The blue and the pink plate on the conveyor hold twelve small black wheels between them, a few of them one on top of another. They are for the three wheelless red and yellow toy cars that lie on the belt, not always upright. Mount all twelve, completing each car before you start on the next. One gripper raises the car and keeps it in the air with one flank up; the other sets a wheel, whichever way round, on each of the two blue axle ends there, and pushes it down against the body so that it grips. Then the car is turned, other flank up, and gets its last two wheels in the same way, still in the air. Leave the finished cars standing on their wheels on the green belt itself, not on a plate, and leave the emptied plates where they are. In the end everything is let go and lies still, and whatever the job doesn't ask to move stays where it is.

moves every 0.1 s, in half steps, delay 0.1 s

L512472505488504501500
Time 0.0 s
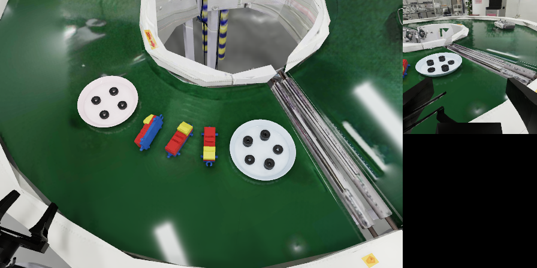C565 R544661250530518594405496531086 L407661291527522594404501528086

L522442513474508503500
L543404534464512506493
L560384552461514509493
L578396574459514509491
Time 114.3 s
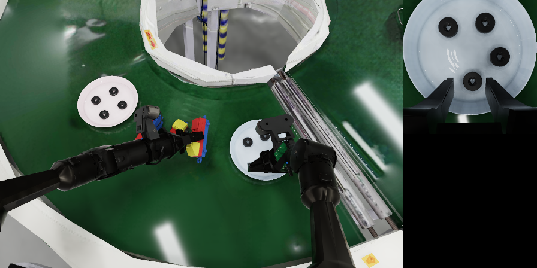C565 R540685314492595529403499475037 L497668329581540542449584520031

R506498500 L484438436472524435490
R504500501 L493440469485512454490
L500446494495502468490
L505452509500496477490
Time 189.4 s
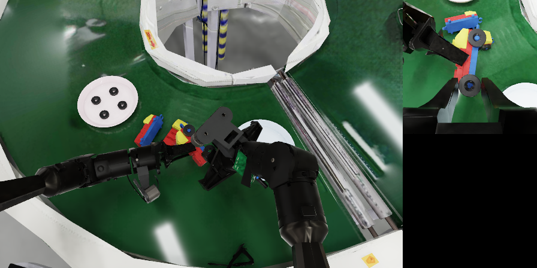C565 R501652308457581540434502425027 L496661316595514527517402488031

R499510504495500504490
R499510504
R499508504
R499508504
R499508504
R499508504
R499508504
R499508504
R499504504
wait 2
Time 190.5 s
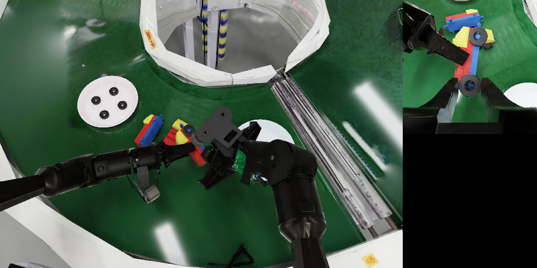C565 R501653308456581539435501424027 L496661316595514527517402488031

hold
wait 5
R500506500
R500512500498500501490
R499518502
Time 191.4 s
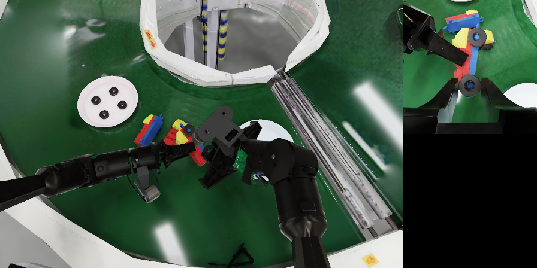C565 R501653308456581539434500425027 L496661316595514527517402488031

R499522502496500499490
R500518500
R500512500
R500506500
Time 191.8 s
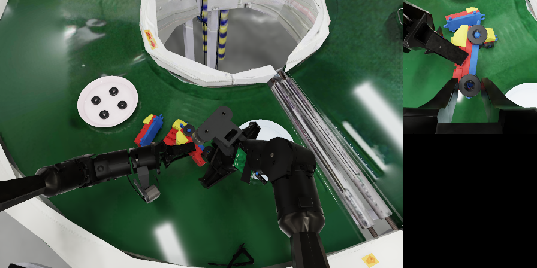C565 R501655308455581537434498425027 L496661316595514527517402488031

R500506500
R499506498
R499506498
R500506500
R499506498
R499504498
R499504498
R500506500
R500506500
R499504498
R499504498
R499504498
R499504498
R499504498
R500504500
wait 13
R500504500
R500506500498500501490
R498508501
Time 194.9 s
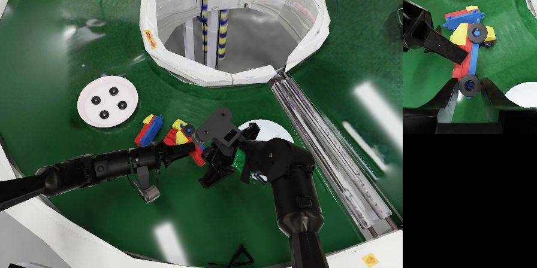C565 R501656308456582537434498425027 L496661316595514527517402488031

R498508501
R496514501496500501490
R497518503494500502490
R495520504494500500490
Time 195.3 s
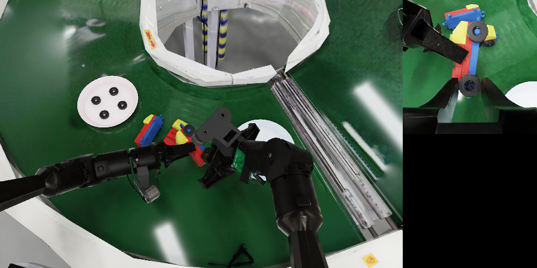C565 R500657308456582536434498425027 L496661316595514527518402488031

R495522504494498500490
R495522504494498500490 L502494501
R497524503494498500490 L502492501
R496516501 L502492501
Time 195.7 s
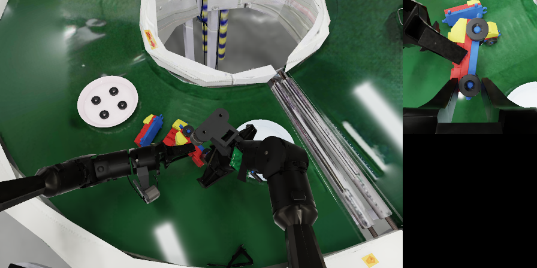C565 R500660309456583534435496424027 L495662316595515527519402489031

R498512499 L504490499
R498510499 L504490499
R498510499 L504488499
R500510500 L504488499
R499506498 L504490499
R501500498 L504488499
R501496498498500501490 L504488499
R501492496500500500490 L504488499
R501494496 L504490499
R501494496 L504488499
R501494498 L504490499
R501494498 L504490499
R501494496 L504490499
R501494496 L504490499
R501494498 L504490499
R501494498 L504490499
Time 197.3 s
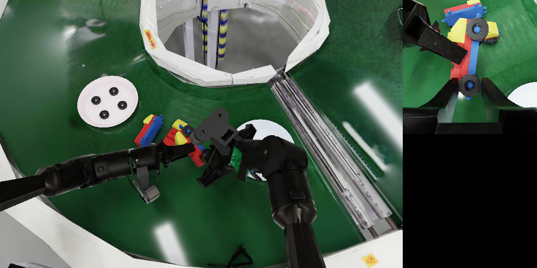C565 R500660309456583534435496424027 L495662316595516527519402489031

R501496496 L504492499
R501496496 L504492499
R501496498 L502492499
R501496498 L502492501
R501496496 L502494501
R501496496 L502492499
R501496498 L502492499
R501498498 L502494499
R501498496 L502494499
R501496498 L502494501
R498496494500500500514 L502492501
R497494490500498500511 L502494499
R500492492500500500509 L502494499
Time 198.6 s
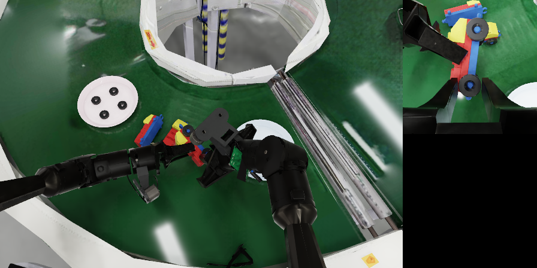C565 R500660309456583534435497424032 L495662316595515527518402489031

R502492493
R502490493
R504488493501500502500
R514468484
R522446475498498499500
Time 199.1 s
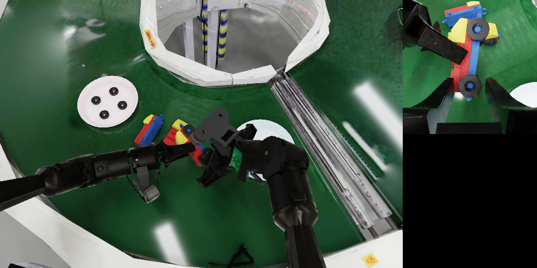C565 R500659309456583535435497424037 L496661316595513527517402488031

R553454473491516496500 L499504502
R579470476484534494500 L499504502
R612504492486562494500 L498504501
R635530506487580491500 L498506501
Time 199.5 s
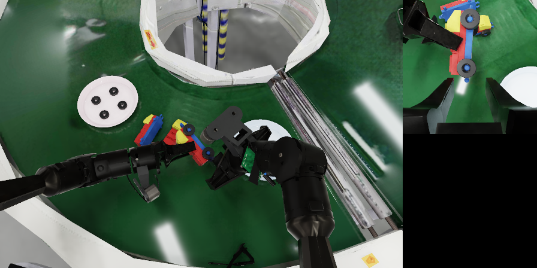C565 R507654305462586535427495432037 L496660316596513527516402488031

R644546502491590490500 L498506501
R648550494491592490500 L498506501
R647546482497588490500 L498506501
R646540478502586491500 L498506501
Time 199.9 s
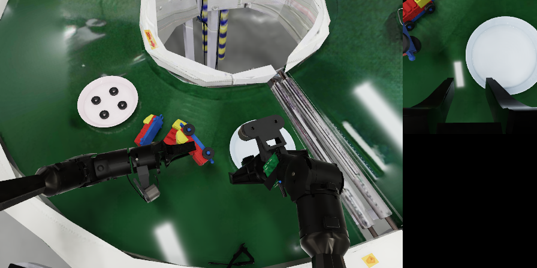C565 R527662304485590540404496473037 L496660316596513527516402488031

R625528480506572492500 L498506501
R605518483508558492500 L498506501
R564506491506534492500 L498506501
R532500495502516493500 L498504501
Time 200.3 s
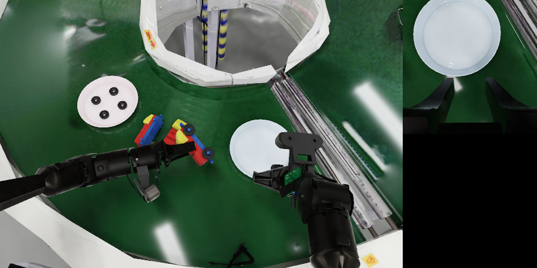C565 R542668300503591541401498511037 L496660316595513527517402488031

R519496501502504493500
R516494504502500493500
R516494504502500493500
R516494504502500493500
R516494504502500493500
R516494504502500493500
R516494504502500493500
R515494502502500493500
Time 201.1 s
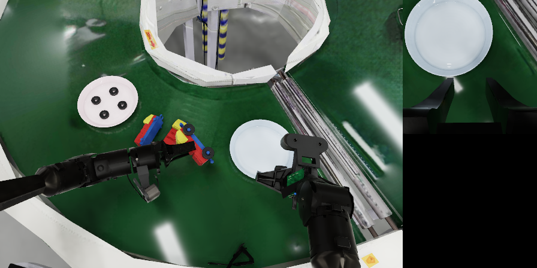C565 R543669299505591541401498516037 L496661316595513527517402488031

R511494503
R509494504
R507494504
R505494505
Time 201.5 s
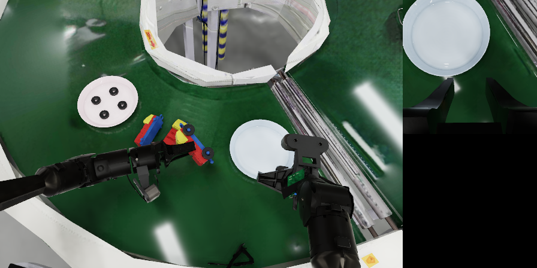C565 R544669299507591541401500516037 L496661316595514527517402488031

R505494505
R505494505
R505494505
R505496505
R505494505
R505496503
R502496501
R502496501
R502496501
R502498501
R502498501
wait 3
L508500523478486502490
L516502543455472504490
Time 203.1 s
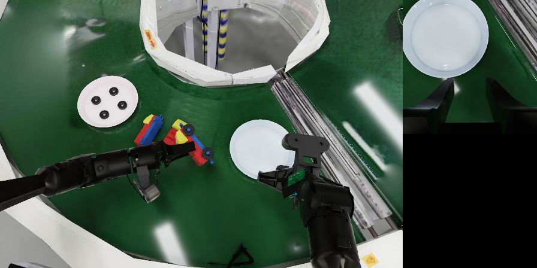C565 R545668300507591542401501516037 L496661316595514528518402490031

L522494564429452499490
L524484570415438492490
L515480562409430486490
L508478552407424480490
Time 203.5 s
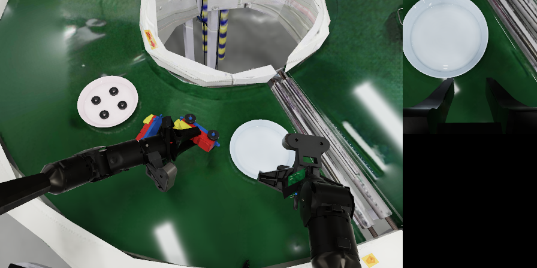C565 R545668300507591542401501516037 L498661326585529544516406531031

L500486537413422478490
L497494526420426481490
L495498514446446486490
L494506502445442482490
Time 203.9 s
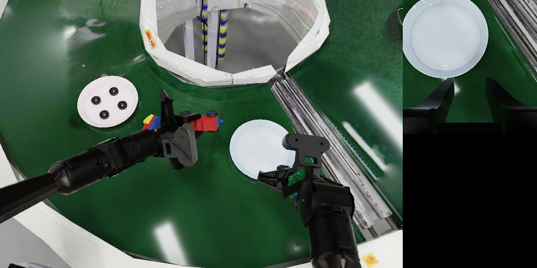C565 R545668300507591542401501516037 L499659334566546560482432572031

L491510496438432480490
L488514487430418480490
L482518480428414480490
L474526466431410484490
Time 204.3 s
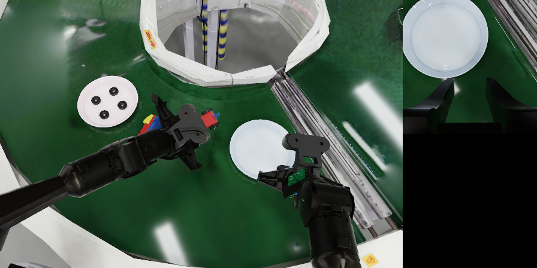C565 R545668300507591542401501516037 L498661333548561563444466576031

L467532455437408488490
L459532441443406495490
L452528432446402498490
L452538439458418507490
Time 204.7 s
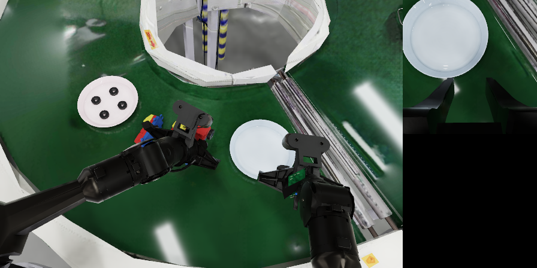C565 R545668300507591542401501516037 L495666325524581554409500542031

L451552451468432513490
L463560479486462516490
L476562503498484515490
L473536514505498517490
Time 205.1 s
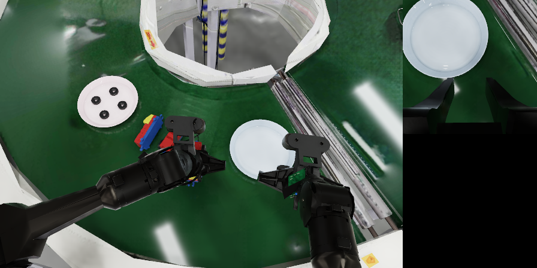C565 R545668300507591542401501516037 L492675316510590542401508507031

L466514513507502519490
L463500515508500521490
L463498515509500518490
L463496515509500518490
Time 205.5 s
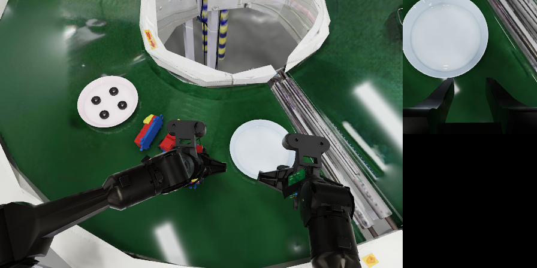C565 R545668300507591542401501516037 L493678316510591541400508506031

L463498515509502518490
L465496516509502518490
L465494516509502518490
L465492516509502518490
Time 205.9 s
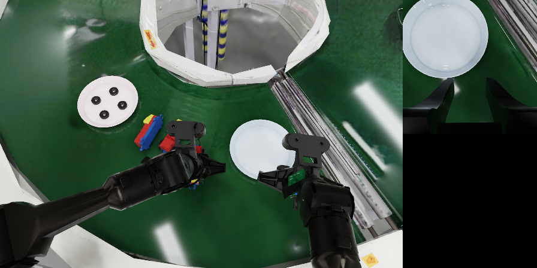C565 R545668300507591542401501516037 L493679316509591541400507506031

L465492516509502518490
L465492516509502518490
L465492516509502518490
L465492516509502518490
L468492513509502516490
L478494510506502513490
L487496506504502507490
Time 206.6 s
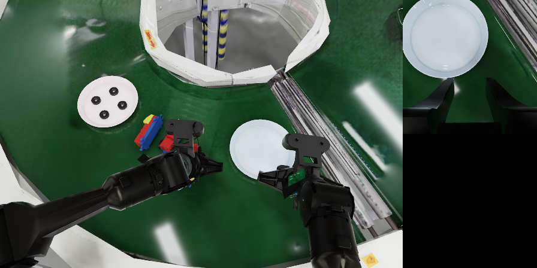C565 R545668300507591542401501516037 L490678317505590543400502507031

L490498503
L493498504
L493498504
L492498502
L492498502
L492498502
L492500502
L492500502
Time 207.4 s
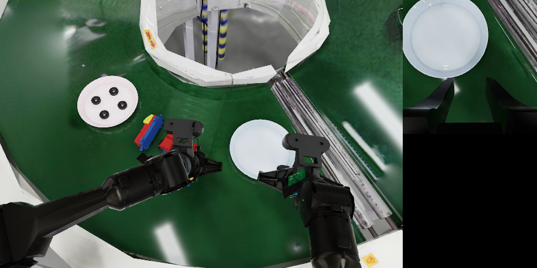C565 R545668300507591542401501516037 L489678318504590544400501507031

L494500502
L494500502
L494502502
L494502502
L494500502
L494500502
L494500502
L494502502
L494502502
L494500502
L496502499
L499518502
L502532506502500501490
L501544504
L503552503
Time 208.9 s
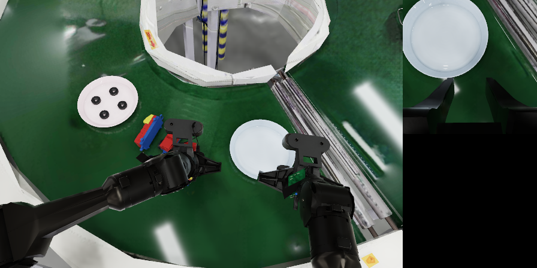C565 R545668300507591542401501516037 L489679318504589545400500508031

L502554501
L502550501
L502542499
L500534500
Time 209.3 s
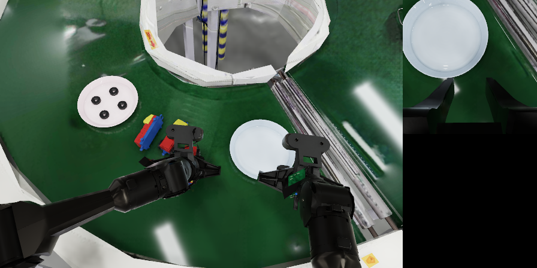C565 R545668300507591542401501516037 L489686319503589545400500508031

L500522500
L500516500
L500510500500500500515
L500506500500500500515
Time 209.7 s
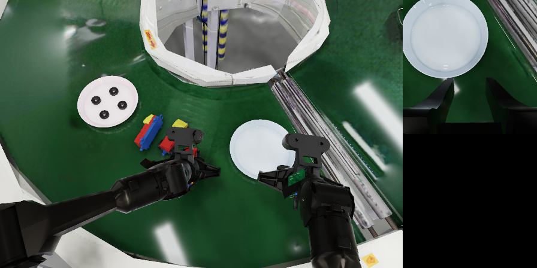C565 R545668300507591542401501516037 L489688319504589546400500508032

L498506499498500501512
L498504499
L498502499
hold
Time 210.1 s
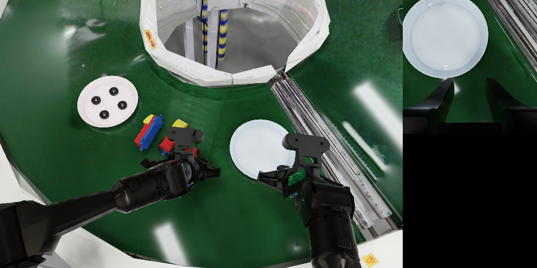C565 R545668300507591542401501516037 L489688319504589546400500508044

L492478494497498503500
L487454489495496505500
L487432491495496504500
L490424494496496501500
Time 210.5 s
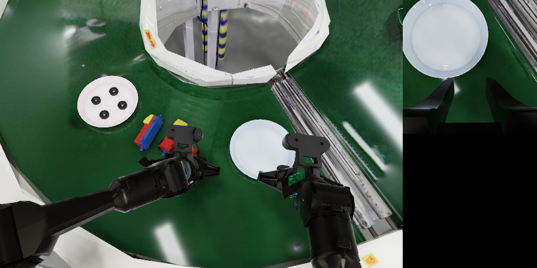C565 R545668300507591542401501516037 L488684318503589545400499508044

L464424512487506499500
L438424530481516497500
L411436554480528489509
L401448569482536478509
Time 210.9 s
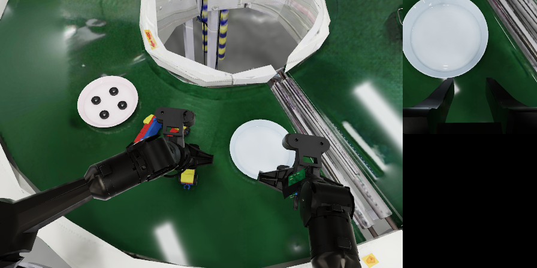C565 R545668300507591542401501516037 L483670321507592539401502512046

L393484571484540473506
L394512569484540471500
L405542562488534472500
L420558557492528471500
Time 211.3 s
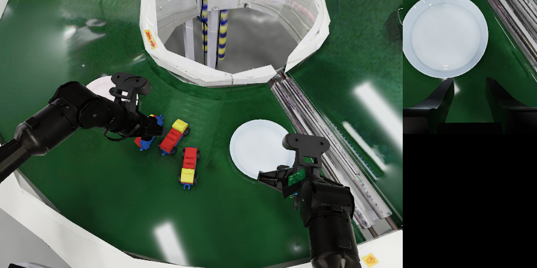C565 R545668300507591542401501516037 L462666333523593528406514531054

L469562531495516474500
L514560506497510480500
L529542494494502487500
L525524491493498491500
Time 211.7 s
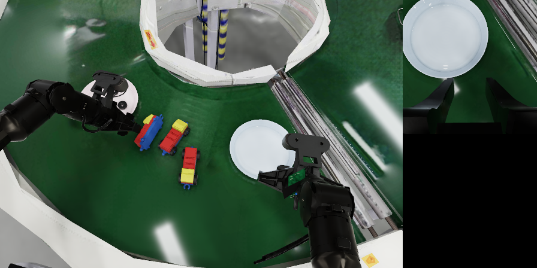C565 R545668300507591542401501516037 L452674338533591523411522541054

L521512494493496491500
L522508496493496489500
L522508496493496489500
L522508496493496491500
L522508496493496491500
L522508496493496489500
L522508496493496489500
L522508496493496491500
L522508496493496491500
L522508496493496489500
L522508496493496489500
L522508496493496491500
L522508496493496491500
L522508496493496489500
L522508496493496489500
L522508496493496491500
L522508496493496491500
L522508496493496489500
L522508496493496489500
L522508496493496491500
L522508496493496491500
L522508496493496489500
L522508496493496489500
L522508496493496491500
L522508496493496491500
L522508496493496489500
L522508496493496489500
L522508496493496491500
L522508496493496491500
L522508496493496489500
L522508496493496489500
L522508496493496491500
L522508496493496491500
L522508496493496489500
L522508496493496489500
L527522493493496491500
L533534491493496491500
L537546490493496489500
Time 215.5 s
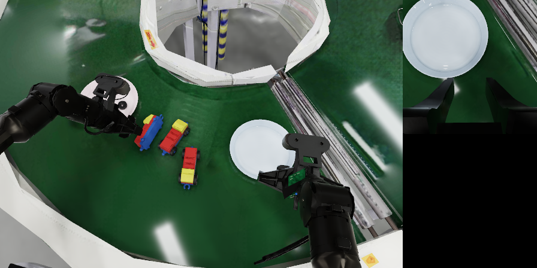C565 R545668300507591542401501516037 L453676338533592523412522542054

L539552491493496489500
L533540493493496489500
L533534493493494489500
L533532493493494491500
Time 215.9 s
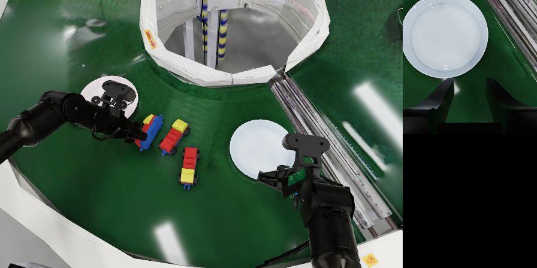C565 R545668300507591542401501516037 L455682337533592522412522542054

L533534493493494491500
L529530492493494489500
L527528493493494489500
L527526493493494489500
